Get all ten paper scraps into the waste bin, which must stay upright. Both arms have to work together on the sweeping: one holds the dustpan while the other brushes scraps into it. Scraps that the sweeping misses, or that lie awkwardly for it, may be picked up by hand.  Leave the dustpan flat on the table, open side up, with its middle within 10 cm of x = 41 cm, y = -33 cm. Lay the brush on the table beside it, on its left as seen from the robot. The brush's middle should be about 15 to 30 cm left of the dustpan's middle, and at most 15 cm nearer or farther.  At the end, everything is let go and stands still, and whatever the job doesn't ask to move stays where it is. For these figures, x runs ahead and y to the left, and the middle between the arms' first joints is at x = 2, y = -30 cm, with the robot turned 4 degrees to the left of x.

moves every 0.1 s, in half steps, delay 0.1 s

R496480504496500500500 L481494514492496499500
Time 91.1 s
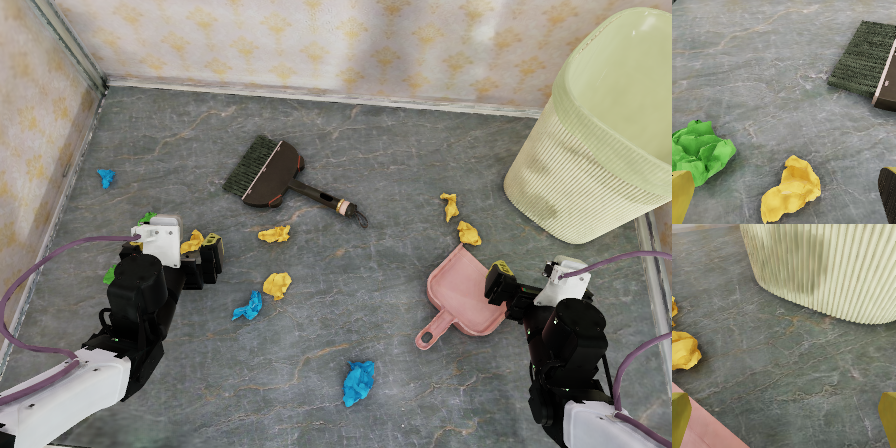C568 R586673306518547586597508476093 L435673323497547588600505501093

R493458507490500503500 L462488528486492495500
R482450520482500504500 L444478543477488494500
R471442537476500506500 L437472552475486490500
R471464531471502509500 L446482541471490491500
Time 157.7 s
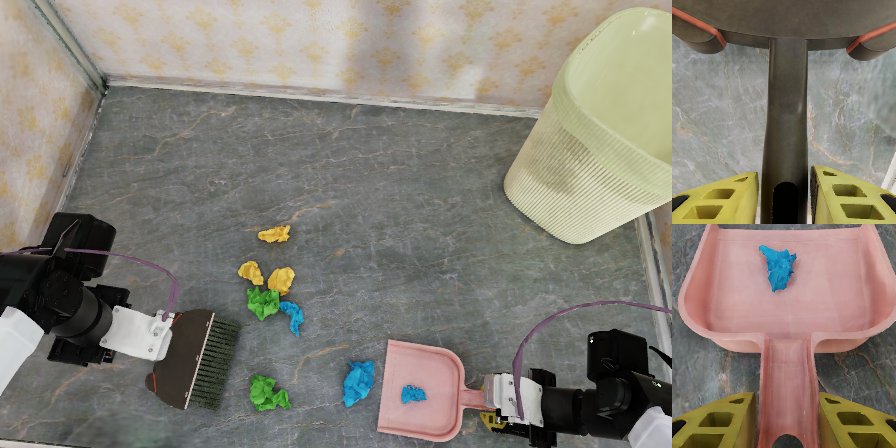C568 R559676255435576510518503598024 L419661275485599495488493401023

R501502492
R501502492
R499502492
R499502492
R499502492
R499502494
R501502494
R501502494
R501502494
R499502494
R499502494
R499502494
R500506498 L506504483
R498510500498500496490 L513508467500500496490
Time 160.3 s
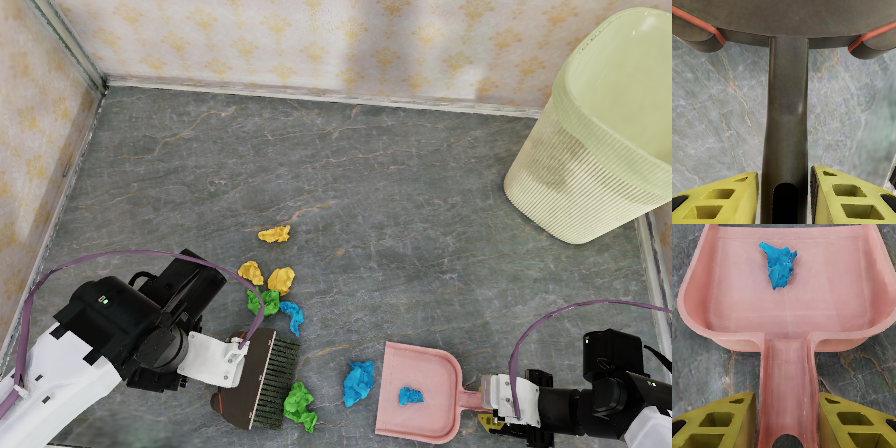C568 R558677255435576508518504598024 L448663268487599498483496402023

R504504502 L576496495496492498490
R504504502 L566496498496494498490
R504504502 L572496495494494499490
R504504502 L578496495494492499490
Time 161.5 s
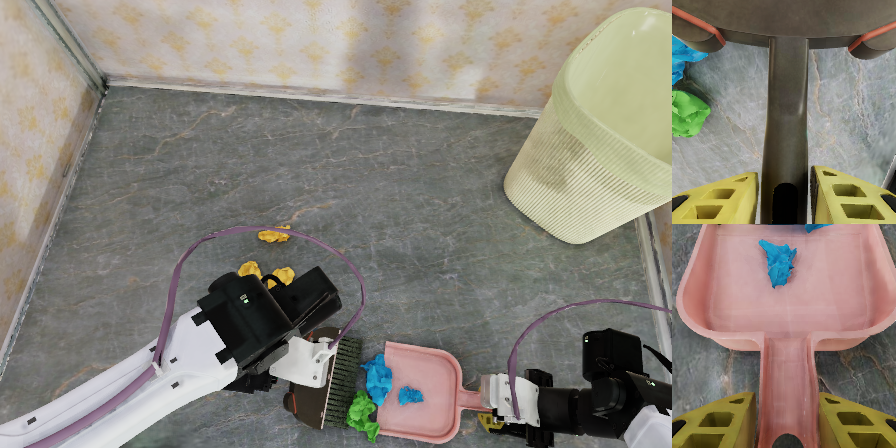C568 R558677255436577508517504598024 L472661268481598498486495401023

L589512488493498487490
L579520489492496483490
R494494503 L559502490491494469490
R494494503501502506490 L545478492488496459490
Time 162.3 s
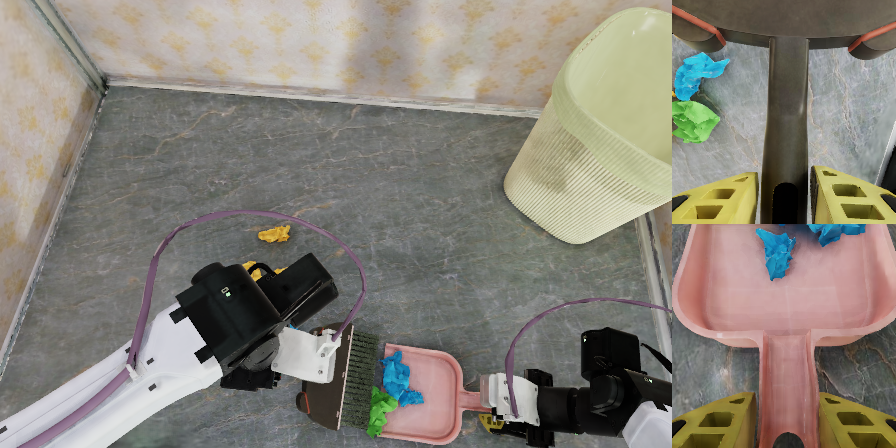C568 R559679254436577506518507598024 L473654268499600495491495401023

R487460529511500529490 L473476494494510474490
R485452536513500533490 L480482496492512479490
R483450532515500531490 L489486495494512482490
R477442534515500535490 L491488493495510484490
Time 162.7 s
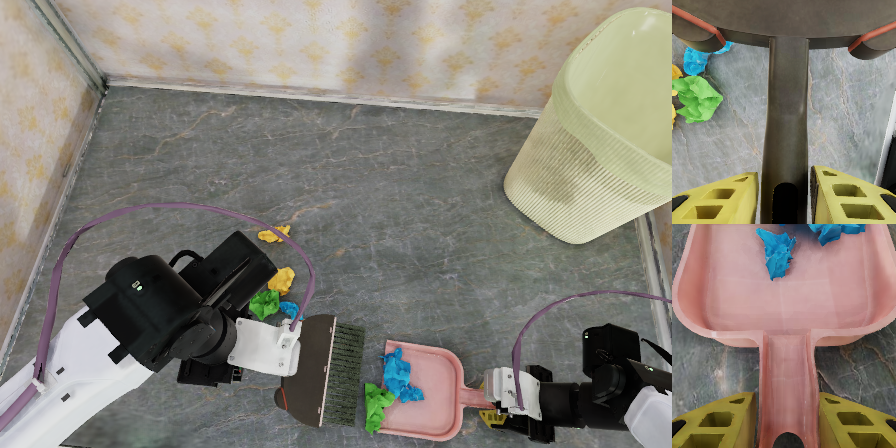C568 R559679256432574505518509598024 L467651269508600495490495401023

R475440532515500537490 L493490489493510487490
R475438534516500539490 L493488491493508489490
R475438532516502539490 L495490490493508489490
R477440530515502535490 L497492486493506491490
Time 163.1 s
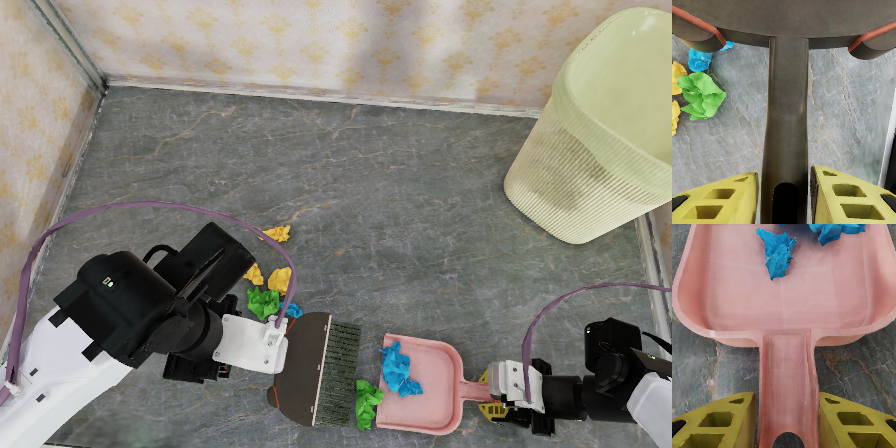C568 R558677258427568505516509598024 L465650270512599494488496401023

R479440530515504535490 L499492486493506493490
R479440532515504535490 L503494486493506495490
R481440530515504535490 L503496486493506495490
R482444528513504531490 L503496486493504495490
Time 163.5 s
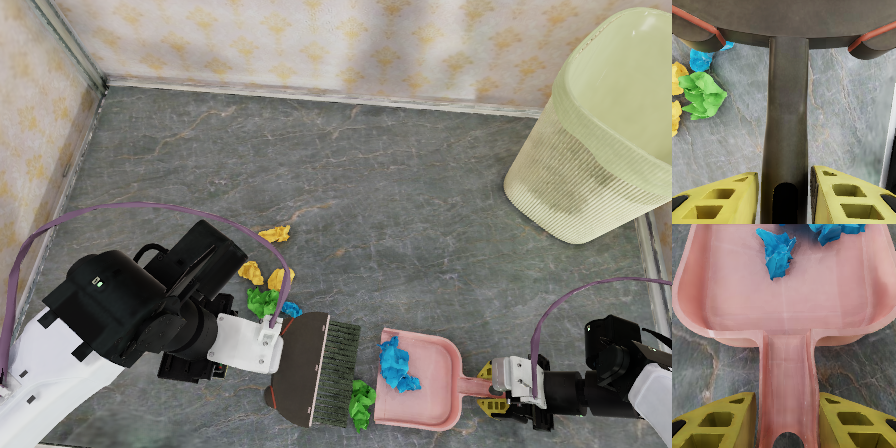C568 R557676260422563506515509598024 L465649270513599494487496401023

R484446524513504527490 L503496486493504495490
R486450521512504525490 L503496488493504495490
R486452521512506523490 L503496488493504495490
R488452521512506521490 L503496488493504495490
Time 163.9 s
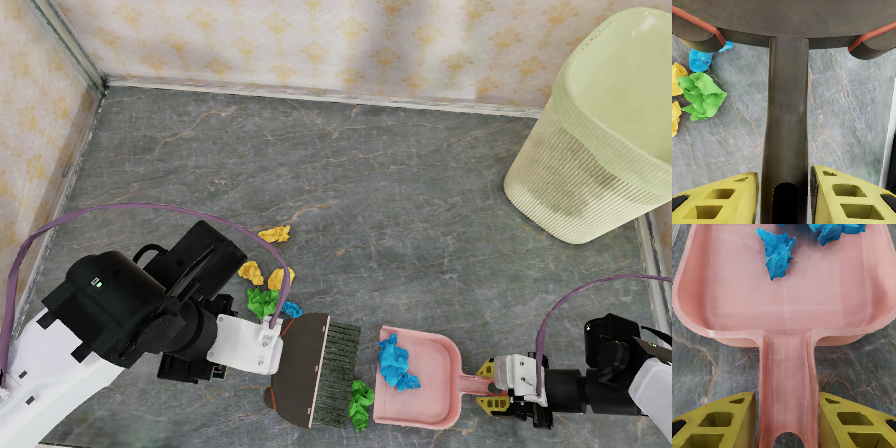C568 R557675260421561506514509599024 L465649269513599494487496401023

R488452521512506521490 L503496488494504497490
R488454521512506521490 L503496488494504497490
R488454521512506521490 L503496488494504497490
R488454521512506521490 L503496488494504497490
R488454521512506521490 L503496488494504497490
R488454521510506521490 L503496490494504497490
R488458519510506519490 L503496494496502496490
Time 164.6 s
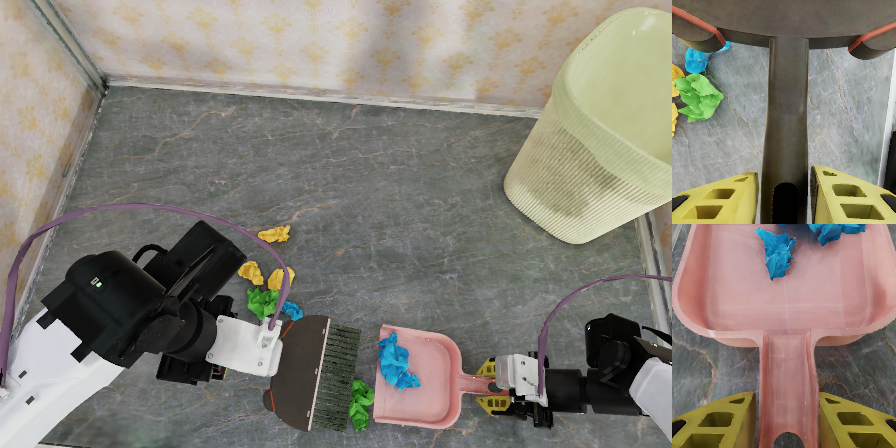C568 R556673261420559507515508599024 L465649268514599492486494401023

R489464515507504515490 L504496496
R489472511505504514490 L502496500
R491472511505504514490
R491474511507504513490
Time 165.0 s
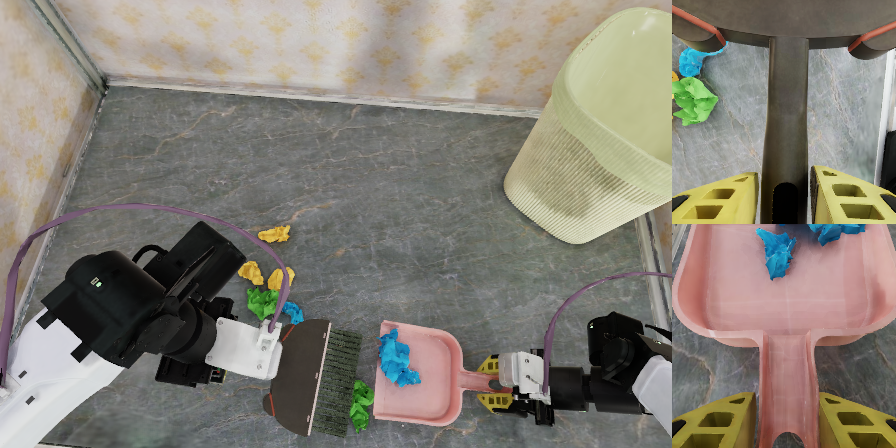C568 R556672262419558508515507599024 L465649268514599491485493401023

R491474511507504513490
R491474513505504514490
R491476511505504512490
R491476511505504512490
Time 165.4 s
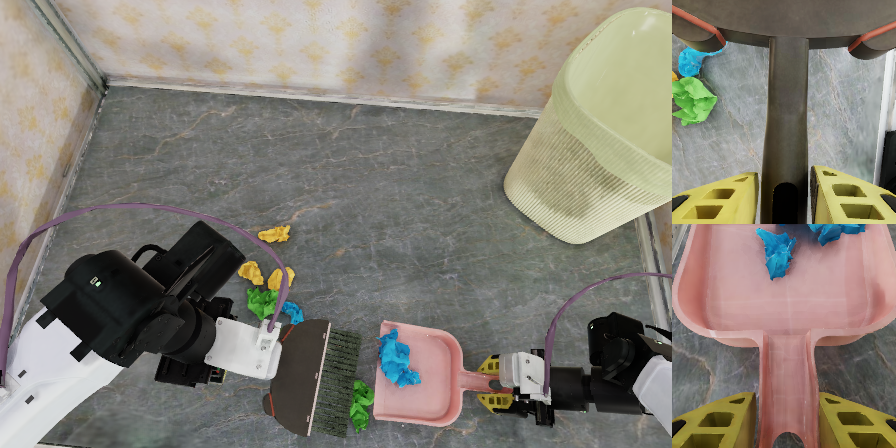C568 R556672262419558508514507599024 L465649268515598490485493401023

R491476511505504512490 L502498502
R491476511505504512490 L502498502
R491476511505504512490 L502498502
R491476511505504512490
R491476511505504512490
R491478511505504512490
R493484509505504508490
R496490504503502506490
